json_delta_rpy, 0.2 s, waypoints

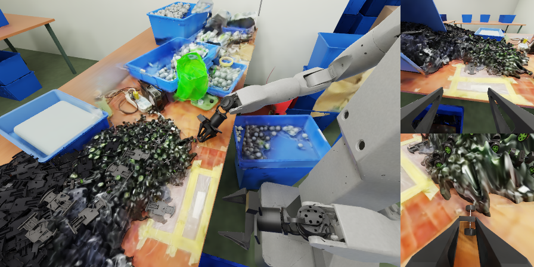R 603 -114 25, 52 52 -67, 70 -71 0, 30. L 450 261 160, 94 2 -35, 1 -100 -3, 89. Camera 480 431 676, 15 -65 -74, -97 -22 0

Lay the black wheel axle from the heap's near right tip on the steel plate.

{"right": {"position": {"x": -5.9, "y": -3.2, "z": 25.0}, "rotation": {"roll": -0.2, "pitch": -0.3, "yaw": -0.3}, "grip": 0.26}, "left": {"position": {"x": -1.4, "y": 1.7, "z": -1.2}}}
